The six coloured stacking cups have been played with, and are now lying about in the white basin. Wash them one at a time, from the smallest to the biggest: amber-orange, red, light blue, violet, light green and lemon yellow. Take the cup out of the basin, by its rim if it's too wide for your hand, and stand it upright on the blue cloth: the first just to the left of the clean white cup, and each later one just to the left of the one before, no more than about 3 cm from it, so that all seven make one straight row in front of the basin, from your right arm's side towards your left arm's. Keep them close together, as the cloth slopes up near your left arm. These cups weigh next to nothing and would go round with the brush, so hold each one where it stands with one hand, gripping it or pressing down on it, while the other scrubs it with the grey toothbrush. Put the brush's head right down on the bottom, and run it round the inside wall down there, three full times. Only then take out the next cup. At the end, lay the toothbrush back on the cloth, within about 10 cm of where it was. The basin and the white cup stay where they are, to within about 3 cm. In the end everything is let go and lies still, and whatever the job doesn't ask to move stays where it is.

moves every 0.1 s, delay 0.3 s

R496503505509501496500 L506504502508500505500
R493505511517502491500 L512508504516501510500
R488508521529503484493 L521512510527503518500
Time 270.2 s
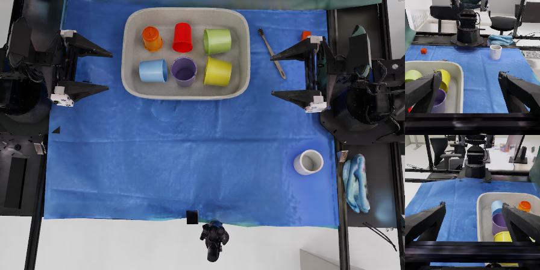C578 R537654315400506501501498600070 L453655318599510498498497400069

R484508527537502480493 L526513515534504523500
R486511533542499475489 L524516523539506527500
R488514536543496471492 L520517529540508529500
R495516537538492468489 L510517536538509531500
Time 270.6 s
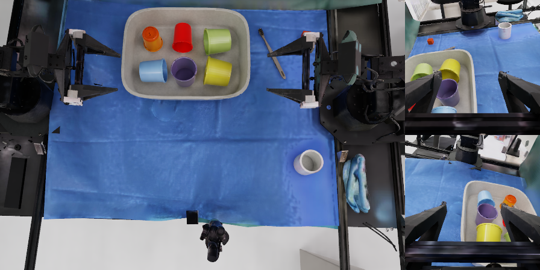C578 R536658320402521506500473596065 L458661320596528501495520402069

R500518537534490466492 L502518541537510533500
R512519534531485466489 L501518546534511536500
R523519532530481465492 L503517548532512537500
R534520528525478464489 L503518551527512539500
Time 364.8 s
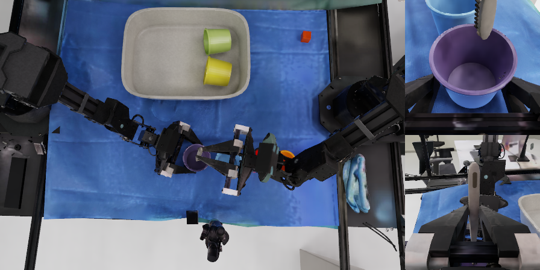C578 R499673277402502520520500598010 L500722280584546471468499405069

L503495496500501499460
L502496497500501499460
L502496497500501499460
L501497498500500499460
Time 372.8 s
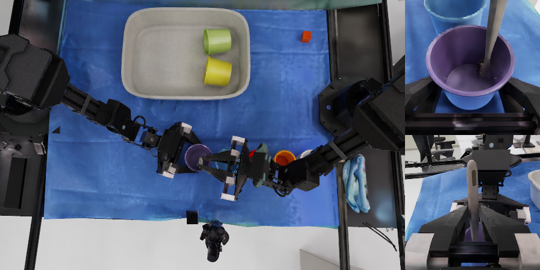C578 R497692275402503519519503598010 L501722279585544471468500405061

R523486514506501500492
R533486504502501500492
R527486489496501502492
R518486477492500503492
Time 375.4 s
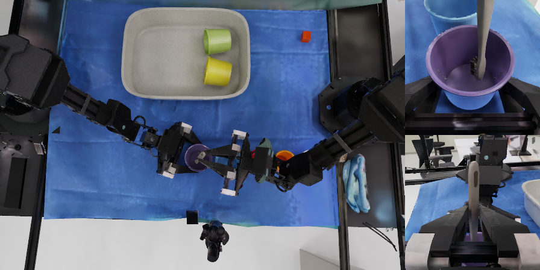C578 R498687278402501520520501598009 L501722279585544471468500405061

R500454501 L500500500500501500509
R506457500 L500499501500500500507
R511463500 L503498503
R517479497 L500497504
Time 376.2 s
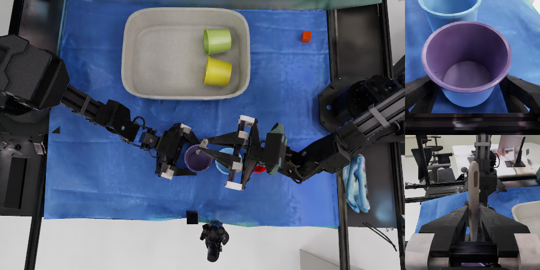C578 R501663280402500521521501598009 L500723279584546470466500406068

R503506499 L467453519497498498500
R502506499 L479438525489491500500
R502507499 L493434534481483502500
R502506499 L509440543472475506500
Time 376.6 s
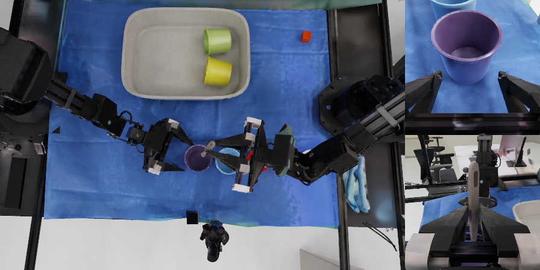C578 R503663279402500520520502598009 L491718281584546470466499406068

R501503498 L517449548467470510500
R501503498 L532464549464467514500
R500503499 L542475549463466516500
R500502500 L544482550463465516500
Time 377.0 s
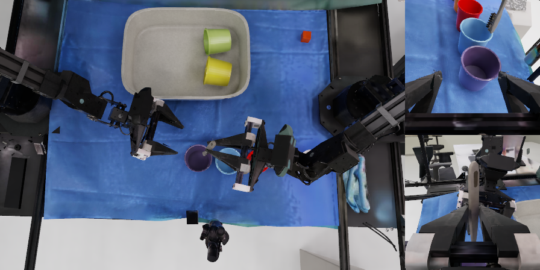C578 R504664279402501520520500598009 L488697292587544477489472405068

L542486552464464516500
R499502499 L534491553465464516500
L528492552464463516500
L522494553463461515500
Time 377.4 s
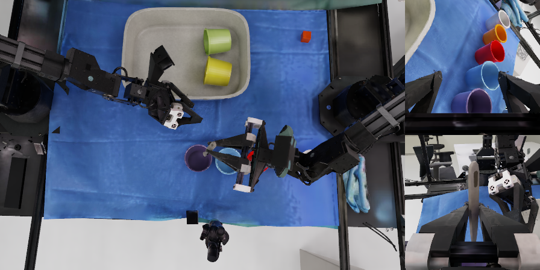C578 R504664279402501520520500598009 L500688307584554492537434435068

L519495553465460514500
L516498553467460514500
L513501553469460515500
L510501553470459515500
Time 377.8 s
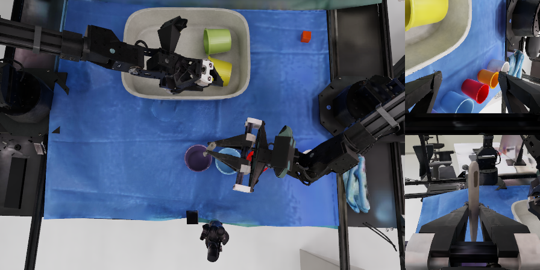C578 R504664279402501520520500598009 L509686324572569501569428495068

L508501553470457514500
L505502553471456514500
L502504552472456514500
L498504553474455515500
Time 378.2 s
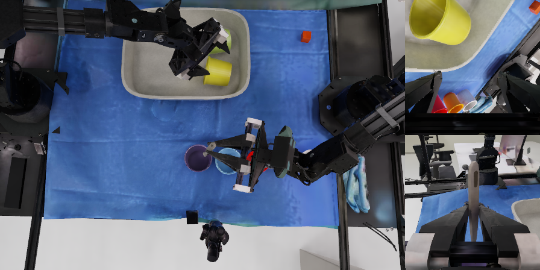C578 R504665279402501520520500598009 L512687340556583504566453558068

L496505552475454515500
L496508549478457513500
L497513545481461512500
L502519529489476507500
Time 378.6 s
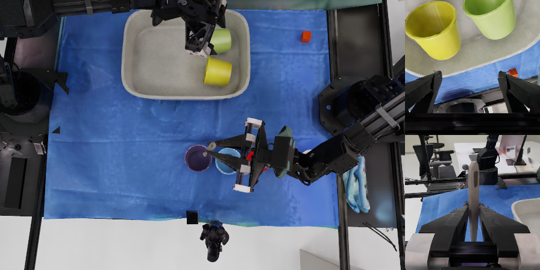C578 R504665279402501520520500598009 L513689356537593501525489596068

L506525515496490503500
L507516507
L505506504
L503498503
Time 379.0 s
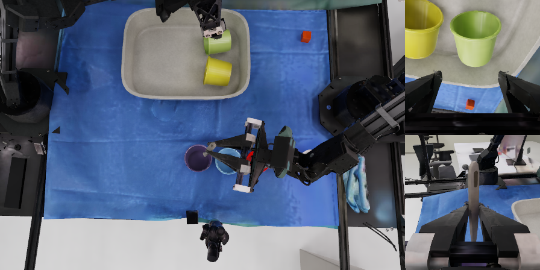C578 R504665279402501520520500598009 L512695369525597495485509599068

L503498502
L502498502
L502498503
L502498502
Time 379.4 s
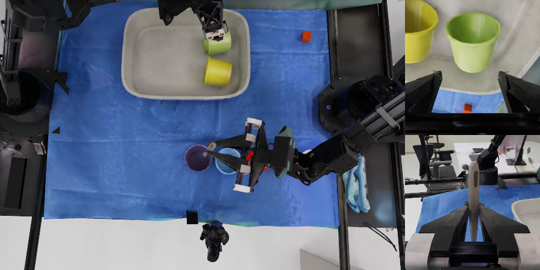C578 R504665279402502520520500598009 L512698369525597495484509598068

L501498502
L501498501
hold
hold
hold
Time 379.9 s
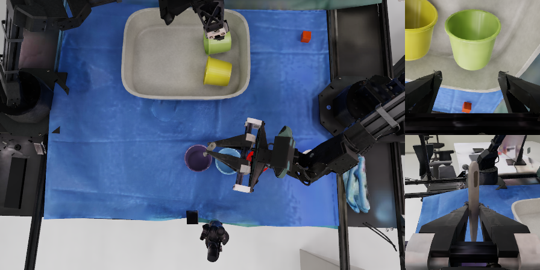C578 R504665279402502520520500598009 L513698370526597496484509598068

L501507501
L503513501
L506524502
L508532501499501500500
L510538500
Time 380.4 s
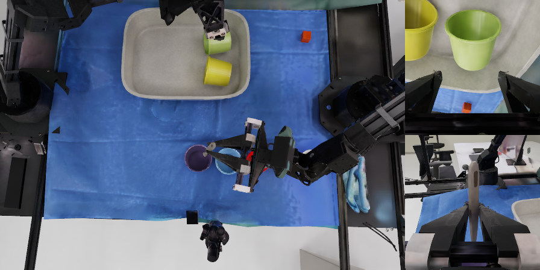C578 R504664279402501520520500598009 L513699370526597495483509598068

L510541499
L510531498
L508523497
L506513498
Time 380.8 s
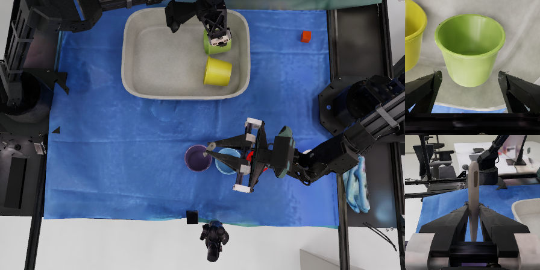C578 R504664279402501520520500598009 L516710370525597495483510598068

L504509498
L503503498
L502501499
L502499499
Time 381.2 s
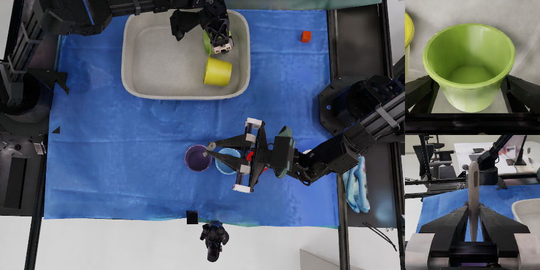C578 R504664279402501520520500598009 L518719370525597494483510598069

hold
L501499498
hold
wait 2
L499499500500501500460
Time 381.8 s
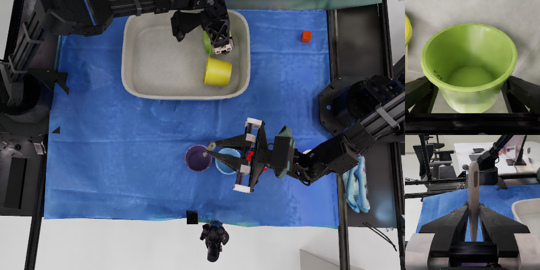C578 R504664279402501520520500598009 L518719370525597494483510598069

L500499500500500500460
L500500500500500500460
L500499500500500500460
L499499500500500500460
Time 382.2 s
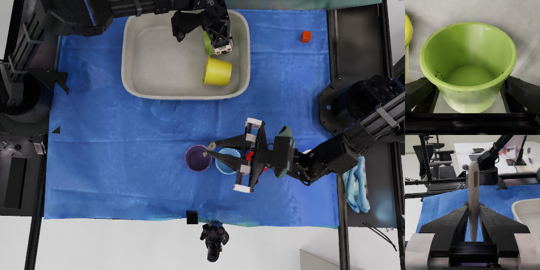C578 R504664279402501520520500598009 L519719370525597494484510598065

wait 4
L500494500
L500489500
L500471500
L501452501
L503428502
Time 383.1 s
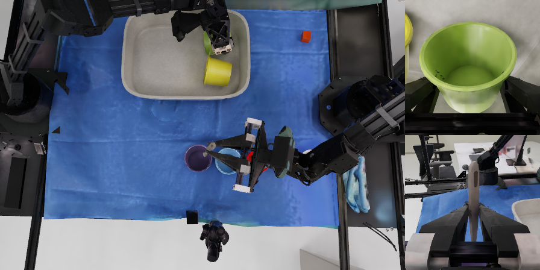C578 R504664279402501520520500598009 L519719369525597494484510598065

L504414503502499497490
L502424485507513493490
L501438467513528489490
L500458449519540485490
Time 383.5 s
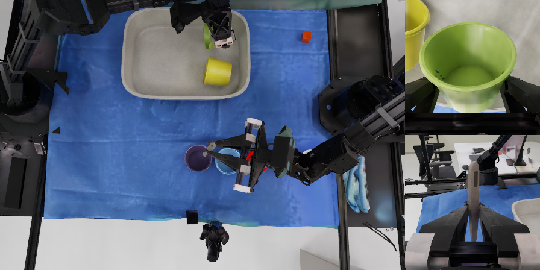C578 R504664279402501520520500598009 L518706369523597493485511598065

L500471439522546483490
L497481440525547482490
L494486444526546482490
L490494447528545482490
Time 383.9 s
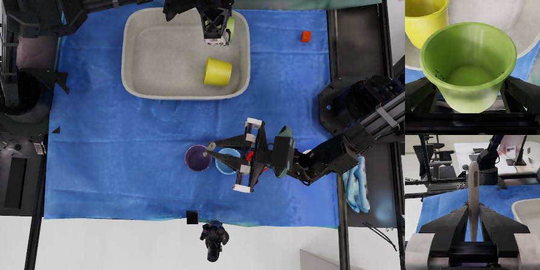C578 R504664279402501520520500598009 L519688358534594498522494597065

L486501447529544483490
L483506447531544483490
L480509448532543483490
L478507449533542482490
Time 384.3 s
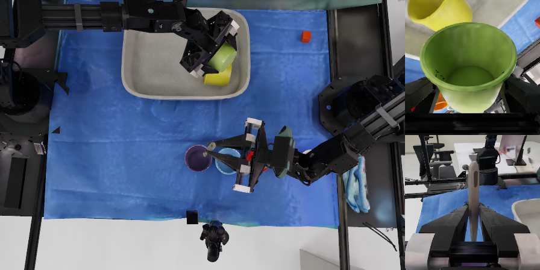C578 R504664279402501520520500598009 L516685336552585500568458561065

L476505451533541481490
L474503453535540480490
L472504454535538479490
L471503455535536477490
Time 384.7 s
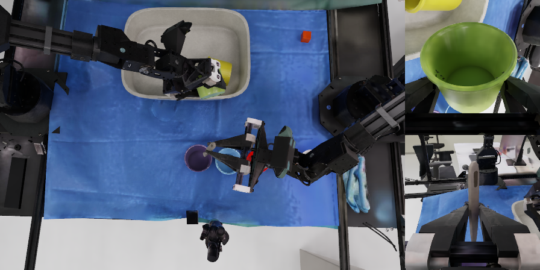C578 R504664279402501520520500598009 L508689317568573496573432496065

L470502455536537476490
L467502455538536475490
L466502455538534474490
L462514457538532475490
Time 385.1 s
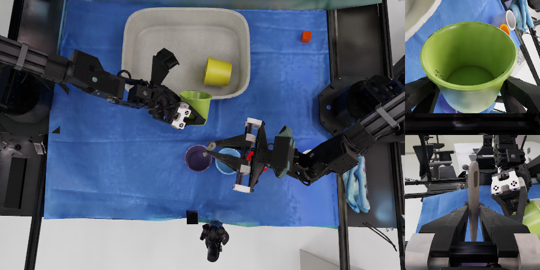C578 R504664279402501520520500598009 L498690301581557488538432437065

L459526459538532477490
L464547468534526483490
L469565475529522489490
R491502500500501500492 L484564487517512495490
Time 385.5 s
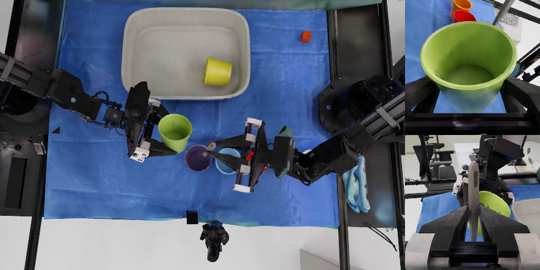C578 R504664279402501520520500598009 L485692285588539473484470406065

R481502499500502500492 L497557494507505499490
R466506500500503500492 L501542500
R455509501500505500492 L503528500
R449510502500506500492 L502516500
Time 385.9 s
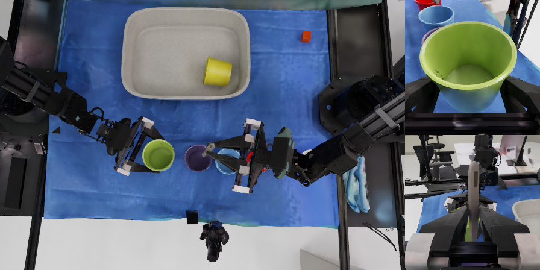C578 R503664278402501520520500598009 L477709278586536463460502408065

R448510502500505500492 L501510501
R456508501500504500492 L501507501
R465506502500503500492 L501506502
R480502502 L501506502
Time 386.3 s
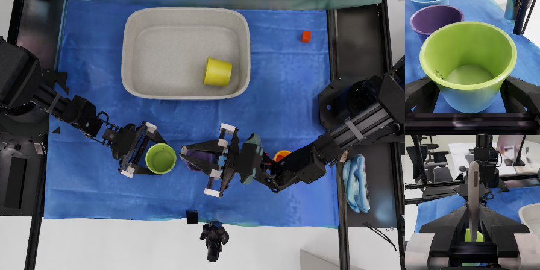C578 R488668277403501525525500597009 L477717277585536462459502409065

R491500502 L500506502
R496498503 L500504502
R498499504 L501502502
R498499504
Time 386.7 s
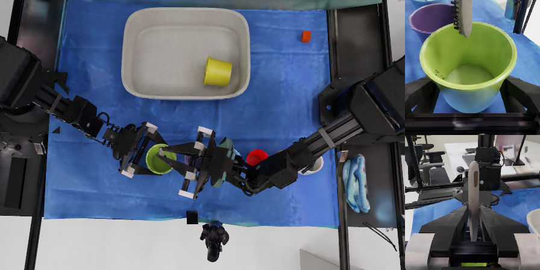C578 R477670277404501527527500596009 L477718277585536462459503409065

R498498503
R498498503
R499500503
hold
